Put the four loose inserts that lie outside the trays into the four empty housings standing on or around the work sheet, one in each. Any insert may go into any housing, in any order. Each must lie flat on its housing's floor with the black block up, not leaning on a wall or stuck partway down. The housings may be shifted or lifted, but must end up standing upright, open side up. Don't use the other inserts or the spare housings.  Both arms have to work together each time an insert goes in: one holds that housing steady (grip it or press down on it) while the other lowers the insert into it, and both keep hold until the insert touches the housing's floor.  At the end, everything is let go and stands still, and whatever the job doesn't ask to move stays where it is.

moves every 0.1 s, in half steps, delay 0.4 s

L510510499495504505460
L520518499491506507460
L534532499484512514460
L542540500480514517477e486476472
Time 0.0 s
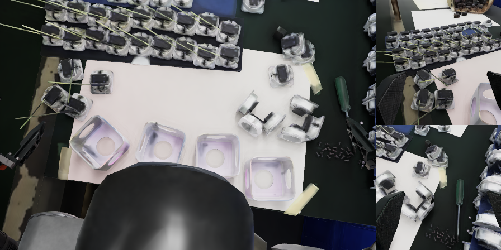C579 R573634280481559579597500523083e567633218 L434636284548526584587497451082e440645218

L552550498475518522489e476470471
L556548498475522522500
L549530501484518514500
L534530499486512512500
L528528498486510512500
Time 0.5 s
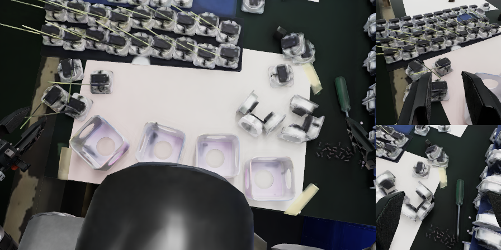C579 R573634280481559579597500523083e567633218 L439643284549539577585498447028e439643215

L526528498486510514500
L522524499488508512500
L516520500491506509500
L512516500493504507500
L508512501497502507500e488488500
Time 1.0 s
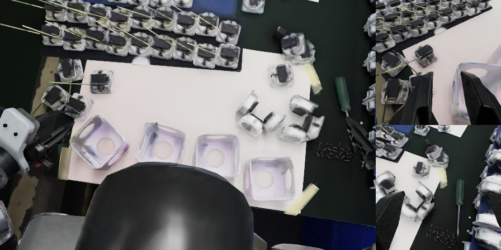C579 R573634280481559579597500523083e567633218 L448649284554552566578499437027e436640213

L506510501497502505500e488488498
L508508499497504505500
L510506501
L508508501496502503500
L506506501
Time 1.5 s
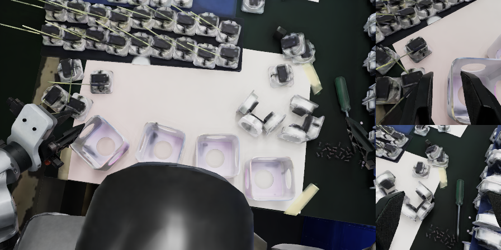C579 R573634280481559579597500523083e567633218 L451654283552561559575500434027e433638215

L504502499
hold
hold
hold
hold
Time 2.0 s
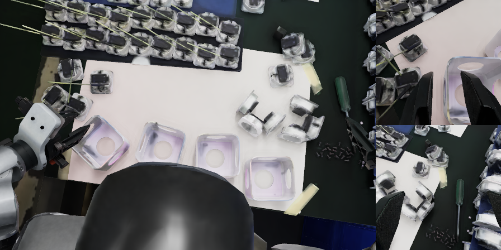C579 R573634280481559579597500523083e567633218 L453656283553563556574498433027e431637215

L498512500500502502500
L498526498
L496534499
L498534498
L498524500
L500518500
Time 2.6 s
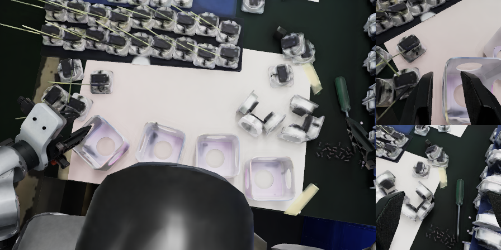C579 R573634280481559579597500523083e567633218 L454656283553563556573499432027e431637215

L498510500502502500473
L498504500500502500473
L498502500500500500487
hold
hold
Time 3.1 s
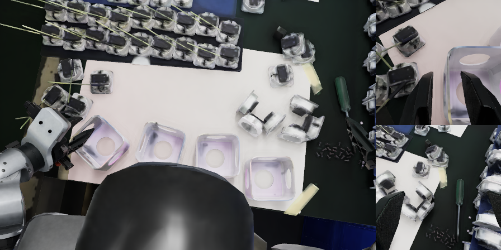C579 R573634280481559579597500523083e567633218 L453662283553563556573499432020e433637213

hold
L503494508
L506488515
L518486538500504500499
L528486556500508500499
L540494567498508500499
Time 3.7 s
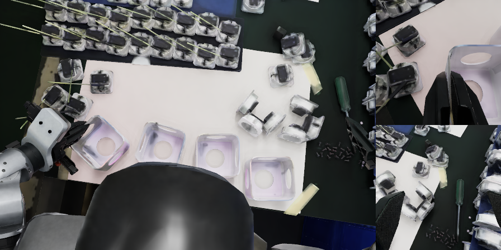C579 R573634280481559579597500523083e567633218 L453662283553563556573499432002e433637213

L544504562496506499499
L537508547496504501499
L543508544496504501499
L551506547496506503499
L547504542498506502499
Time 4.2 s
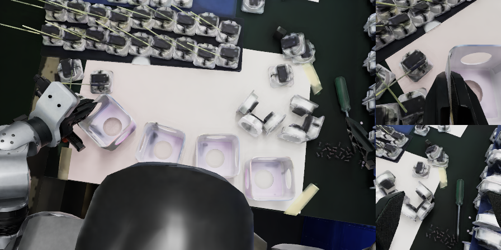C579 R573634280481559579597500523083e567633218 L459659294555563555570501429002e430640226

L547508532496506503499
L548508527
L550504527500504500499
L533504517
L526502514500504502499
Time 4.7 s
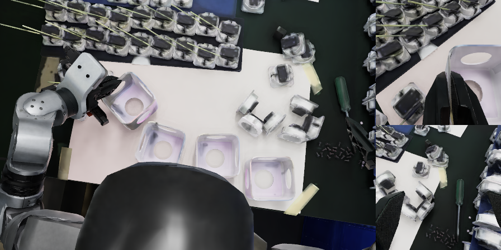C579 R573634280481559579597500523083e567633218 L469660304558563551567499426002e432643241

L528500512
L530498512
L524500511
L520496511
L516496512504502501499
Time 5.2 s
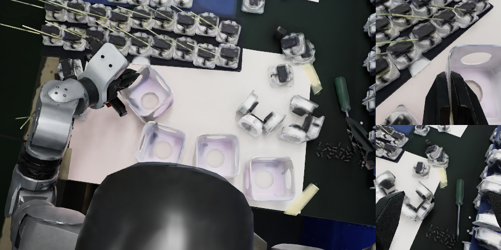C579 R573634280481559579597500523083e567633218 L478661308559564548565498424002e436644248

L511494508
L509498509
L509500507
L511504506
L509506507
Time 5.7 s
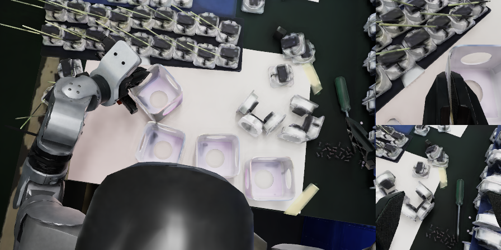C579 R573634280481559579597500523083e567633218 L482662308559565548564498423002e439645251

L507506505
L504506501
L502504500
L502504500
L500504500
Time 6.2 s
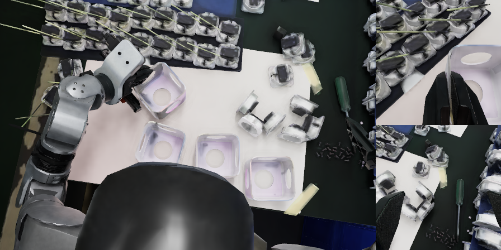C579 R573634280481559579597500523083e567633218 L484662310560563549564500423002e440645251

L500504500
L500504500
L502504500
L500504500
R479504497500494500460 L500502500498500500525
R460510492502486502460 L500500500498500500525
R435516487502478502460 L502482502502502500517
R421516485504472501466 L503468504
R432512488504474499478 L503464506
R430512488504474499491e486506476 L497468505
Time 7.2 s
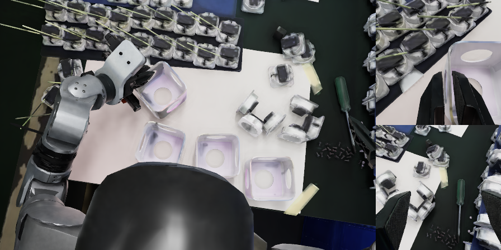C579 R571635280480559579597500524061e566634218 L483663309559565548564499423016e440645251

R423516487502472502500e486504472 L492470503502500500500
R409516485503468504500 L490470501500500500500
R438508491504478501500 L496474501
R440510489504478501500 L482482499498498502511
R432516488504476501500 L467484497497498505511
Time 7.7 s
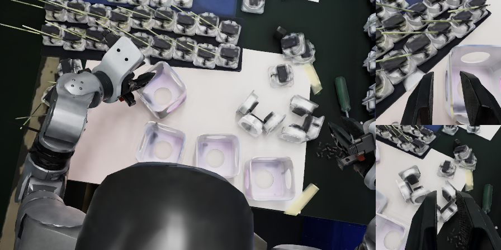C579 R559638277468557576592501538017e562637215 L483661310558565548564499423025e439644253

R413520484505470503500e513454437 L453482497495496507506
R430506488505474503500 L471484498
R428498492507476507500 L461490496495496507500
R426506491507476507500 L444494492491494509500
R409514483505470507500 L424494491490492514500
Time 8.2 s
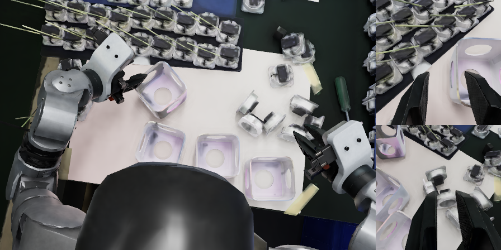C579 R546642275456555570585502552017e559638209 L478658309555569547566499425035e437642255

R432504490507478507500 L451492495493494505500
R432504488505478507500 L451498497493494507500
R425508487505478507500 L443506494491494507500
R410514479503470508500 L422510493490490514500
R435506483501480510500 L450500501495494507500
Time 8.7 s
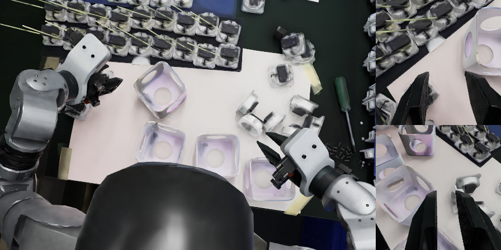C579 R530646271442555560573501569017e565626202 L465658306547577543569499428035e430636253

R435508483501482510500 L448500502495494507500
R431514482503480506500 L437506499493494509500
R420516479503474506500 L425508497492492513500
R440514476499480506500 L446500502495494509500
R452516479497484505500 L454498503497494507500
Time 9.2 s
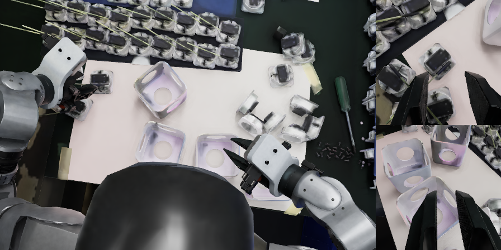C579 R516649269431552551561502579017e571620208 L453661304539584538573497432035e424632249

R465518483498488500500 L456498502497494507500
R466514489500488500500 L456498504499494508500
R474514490500492500500e497514521 L460496506499496506500
R478510491500492500500e499508520 L467496507501496506500e490480497
R480508491500494500500 L469494509501496506500
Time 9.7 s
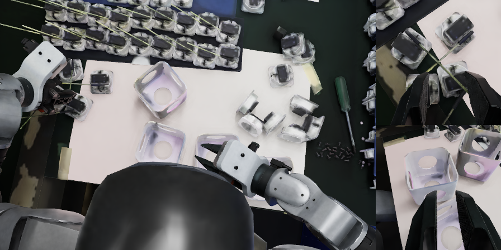C579 R504651267424549543550502587017e572624216 L443665301532589532576497435036e421628247

R483504494500494502500 L481494507
R485504494 L487494506
R487502496 L485492506502498502500
R487500496502496502500 L485490506
R489500496e502498512 L483490509503498504500
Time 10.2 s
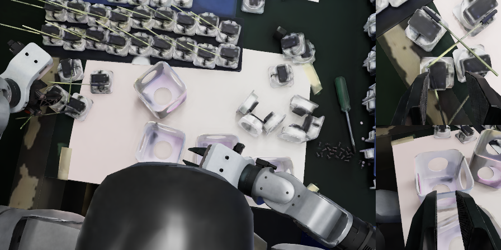C579 R499654265421548537544502590017e571628221 L435666300526592529578498438036e419625246

R490500497502496502500e502498514 L485490508
R490496497 L489488510
R491496495 L493488509
R493494495 L495488509
R493494497 L495488509
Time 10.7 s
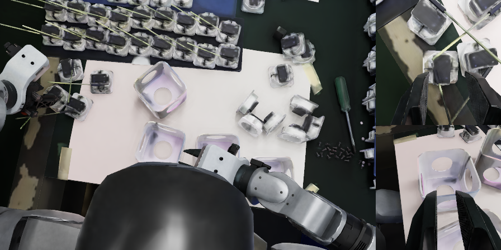C579 R497655265420549536542502591017e570629222 L433668300525593528579498438036e419624245

R493494497 L495488509
R495494497 L495488509
R495496497 L497490508
R496496499 L497492507
L499494504
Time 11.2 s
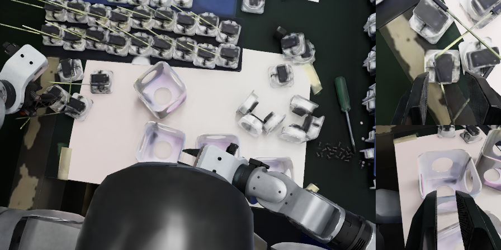C579 R496656265420549536541501591017e570629223 L432668300524593528579498439036e419624245

hold
hold
hold
hold
R495508497 L502512500
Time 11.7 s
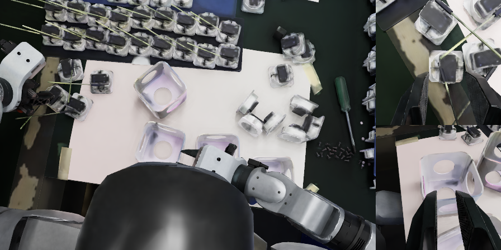C579 R496655265420548535541501591017e570629223 L431666301524593530579499439036e419623245

R491516493 L504526497
R491522493 L504538497
R495528497 L503542495
R498524500 L497536496
R500522502 L497528496
R502518502 L495520497
R504514499 L497516496
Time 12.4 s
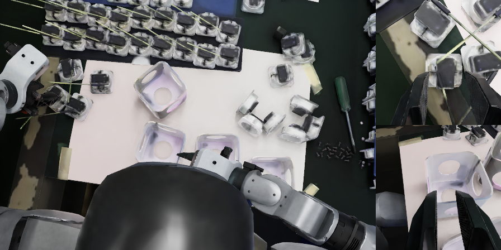C579 R494657263419547535540502592017e569630223 L432670301525592530579498439036e419625245

R502510500 L497512496498502502464
R502506500 L499508496498502502464
R502506502e505494505 L499506496498502502479
R504506501 L497508496498500502479
R504506499 L497508496498500502479
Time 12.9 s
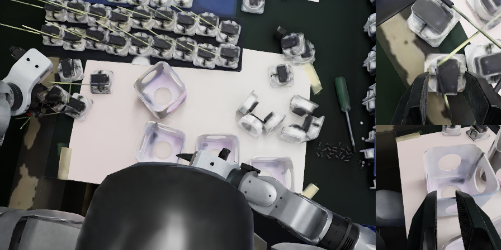C579 R494660263419547535541502591017e568632222 L432673301525592530579499439029e420627245

R504506499 L499488496
R502506500 L497468496
R502506500 L504444499498502500490
R502506500 L511428504502506498490
R504504499 L536436511502516498490
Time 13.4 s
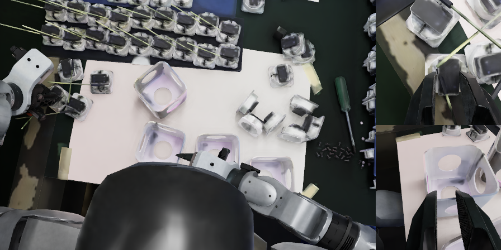C579 R493660263419547535541501591017e569631223 L432673301525592530578499438022e420627245

R504504499 L555448516500524498490
R502504500 L573460516498534498490
R502504500 L576472507496536499490
R502504500 L554486498494526499490
L555486492494526499490
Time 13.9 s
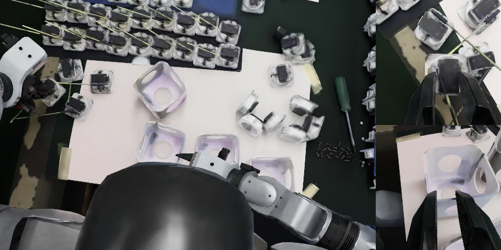C579 R493660263419547535541501591017e568631223 L434662303524592529575501434022e418621248

Re505492509 L563480491496530499490
Re505492509 L553482492498526498490
L552484482496526501490
L561480477496530501490
L550482483498524500490
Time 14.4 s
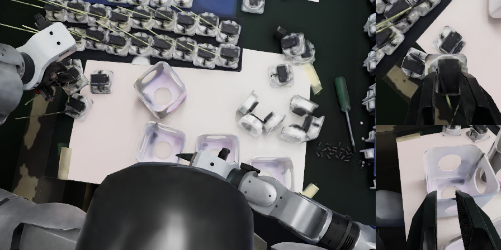C579 R493660263419547535541501591017e569631223 L446656305530593523560501420022e420617255

L549494475496524499490
L558498467496530499490
L573494457498538498490
L571498447498540498490
L566502438498542498490e513496520
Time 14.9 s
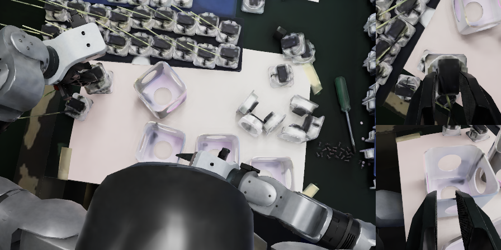C579 R493660263419547535541501591017e569630224 L460650302534593516540501408022e423614262

L565502436498542498490e515494522
L542502453498528500490
Re505492509 L539504450496528501490
Re506490511 L541502446496532501490
L538500456498528498490
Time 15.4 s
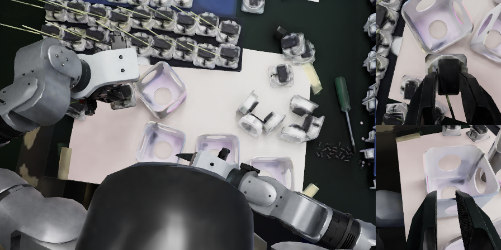C579 R493660263419547535541501591017e569630224 L473649293538592506513501401022e426615266

L530502455498524500490
L526502456498522500490
L528500455498524500490
L521500467498518500490
L516504471498514500490
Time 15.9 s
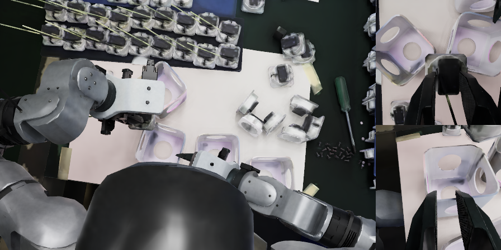C579 R493660263419547535540501591017e570629225 L481649284538593498493501400022e429614269

L513508476498512500490e509492509
L513508478498512500490e507490509
L511506478496510501490
L510506482496508501490
L508506485498508500490
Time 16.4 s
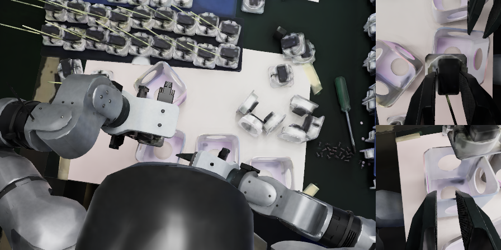C579 R493660263419547536541501591017e570629225 L486650276537593493478501402022e432616273

L508504487498508500490
Re505492509 L508504487498508500490e505490505
Re506490511 L506504487498506500490e503486506
L504504487
L505502491
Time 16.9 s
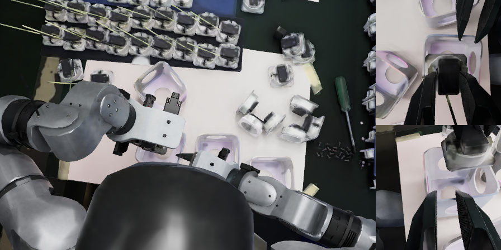C579 R493660263419547536541501591017e570629226 L488651273536593490472501404022e433615274

L504500497
hold
hold
L503512495
L505526495
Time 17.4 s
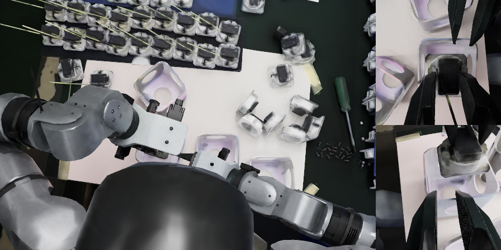C579 R493660263419547536541501591017e571628227 L489652271536593489469501405022e434613274

L505552495
L506566499
L504554501
L503546504e493500495
L503542504e495498497
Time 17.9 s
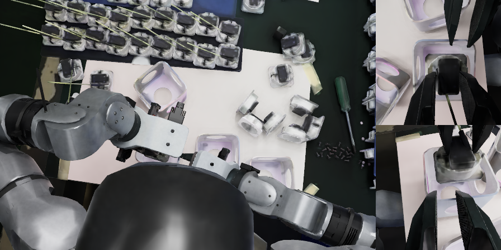C579 R493660263419547536541501591017e571628227 L489655270535593487469498405022e434615274

L500542498
L501536492
L502524500
L502518502
L504516501
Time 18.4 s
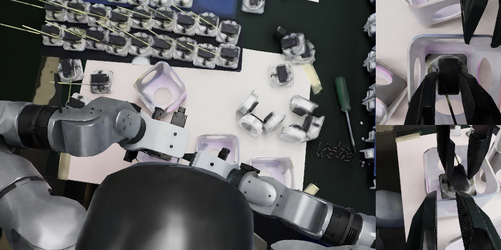C579 R493660263419547536541501591017e571628227 L489666271536593489470500405022e432617272

L504516499
L504514497
L502512498
L502512498
L502514500
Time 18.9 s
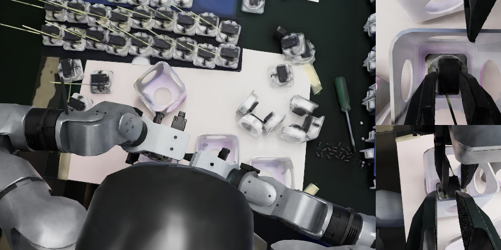C579 R493660263419547536541501591017e571628227 L489671270536593488470499405022e432619271

L502516498
L501512496
L502512498
L499512496
L499512496
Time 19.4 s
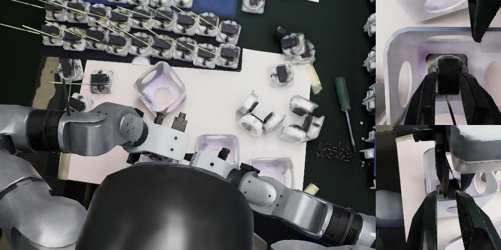C579 R493660263419547536541501591017e571628227 L490673270536592487469499405021e432620271

L499510496
L499510496
L497510496
L497512496
L497510496500498502514
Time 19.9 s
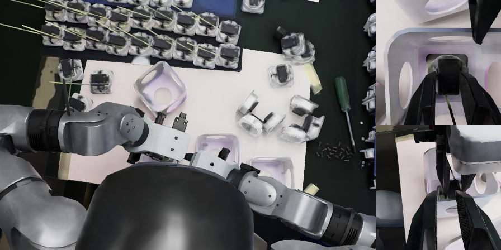C579 R493660263419547536541501591017e571628227 L490673270537592488469500405021e432620271

L497510496500498502508
L497510494498500502506
L499504496
L499504494
L499502494
L499484496
L499464494
L501436496
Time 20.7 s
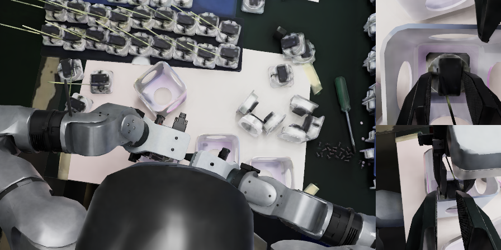C579 R493660263419547536541501591017e571628227 L490674271536592488470500405030e432620271

L501420496
L499434496
R502488500 L496440501500502500500
R504476499 L493440509500506502500
R506468499502502500500 L483452535505516505506e486434500
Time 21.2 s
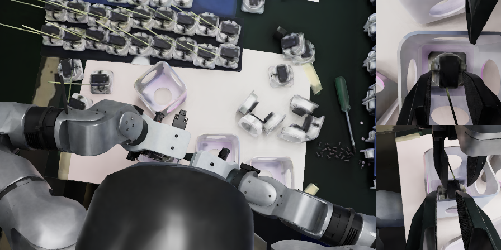C579 R493660263419547536541501591017e571628227 L490667271536593489470500405030e433618272

R504462501505504505500 L473474552507524507506e480440491
R505460503507506509500 L466496570509530509500
R507462505508506511500e513470492 L464502572510534511500
R501464506508504513500e510476497 L470502559509528509500
R517468504508510515500 L467500562511526508500
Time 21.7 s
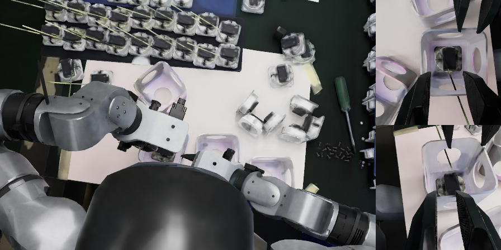C579 R496659263422551536542501591017e572625227 L488655274533594488464501407033e432609274

R533470503511518517500 L463498568513530508500
R533472507512516514500 L469496561513524508500
R536466513520518515500 L464496560513526508500
R548468507520522515500 L461496562513528508500
R543472504518520514500 L466494558511524506500
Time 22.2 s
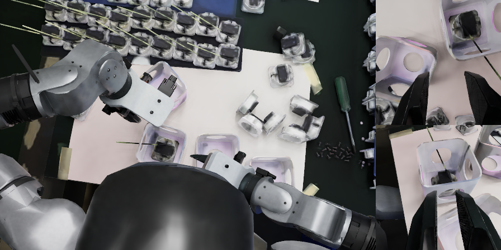C579 R501657262424551541549502587017e574619224 L481655287525596487445503417035e430604272

R543466504520520515500 L462496556511526508500
R550468499520524515500 L454500559513530508500
R542474496516518514500 L463500548511524506500
R540472494518518515500 L456504545511524506500
R548476485516522514500 L448508548511526508500
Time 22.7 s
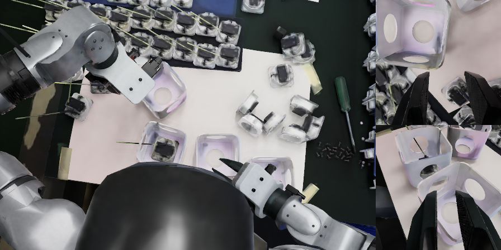C579 R513657262431545556563500578017e576607217 L473656299517598490430505429035e431604273

R542480482514518512500 L456508543511522506500
R542478480514518512500 L449510536511524506500
R547480475514522514500 L440512535511526506500e516496510
R539484474512520512500 L449510528509522507500e516496512
R538484472512520512500 L444512520509522507500
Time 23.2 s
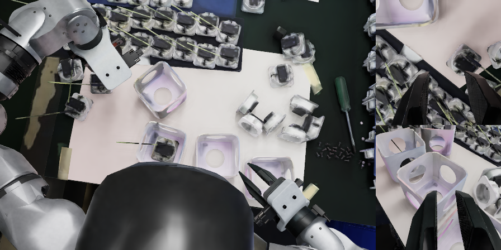C579 R526655259440537571576497565017e575603214 L463658309509599495417505444035e433605275

R538486470512518512500 L443512514509520507500
R538488468510518513500 L443512512509522507500
R521488481510510511500 L463506507505514505500
R515490482507508509500e490510473 L468504503503512504500
R515490480507510509500 L474502502505510503500
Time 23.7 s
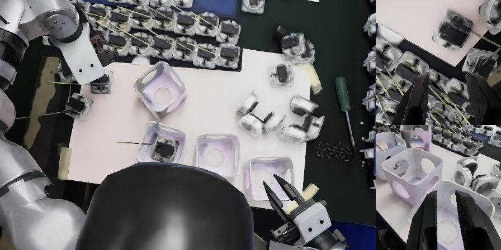C579 R535654255450531581585496553017e575603211 L453661315504600500410504457035e436606277

R517490479505510507500 L470500500505510505500
R514488486507508507500 L476500502507508503500
R508490485505504507500 L480500501504508501500
R506492485505504507500 L482500503504506501500
R504492487503504508500 L486498502
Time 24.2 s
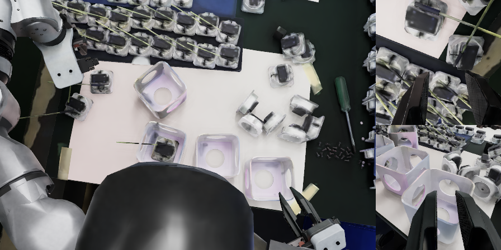C579 R542655249460525588591498542017e572606204 L444664316501600504405502469035e437606278

R504492487503504508500 L488498504504504501500
R504490487503504508500 L486496504
R504492485501504508500 L486496502504504501500
R500492488501502508500 L490496501
R499492490501502506500 L494496503
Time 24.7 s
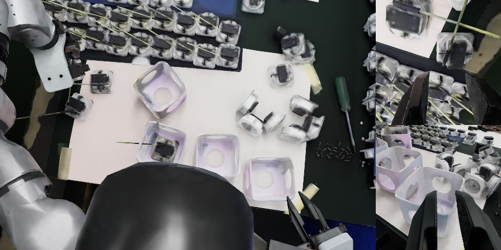C579 R545655248464522591593497538017e571608202 L440666315499600506403501475035e436606277

R497492492 L499496504
R495492493 L501496504
R493492495503500506500 L501496504
R493492495503498506500 L501496504
R495492497 L501496504
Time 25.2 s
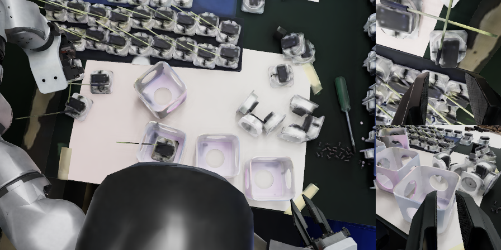C579 R547655246466521591593498536017e571608201 L438666315499600507403500477035e435605276

R497496496 L500496502
hold
hold
hold
hold
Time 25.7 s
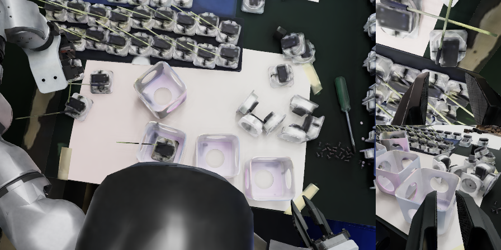C579 R547654246466520592594499535017e571608201 L438666315499600508403501477035e435605276

R494510501 L499514496
R490520503 L499528490
R489528506 L498540488
R490532503 L499542490
R496528503 L499534496
R502524502 L500526500
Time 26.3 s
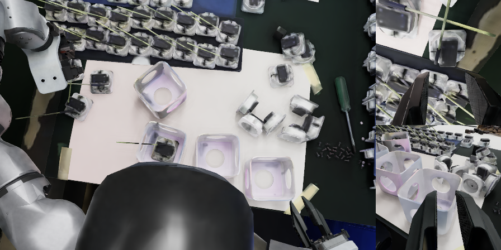C579 R546654246465519592593500536017e570609201 L438666315498600508403500477035e435605276

R506518501 L502518500
R505514503 L498514498
R505508503 L495510497498500502465
R505508503 L495508497498500502465
R504508501 L497506496498500500479
